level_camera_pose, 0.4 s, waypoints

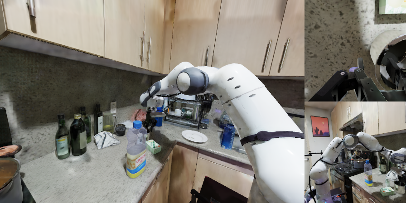R -1 396 827, -4 100 -6, -82 -6 -57, 42. Camera 468, 1 17 99, 100 -7 0
R500599457496600494418494443042

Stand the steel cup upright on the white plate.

R499601456493600493420490441000
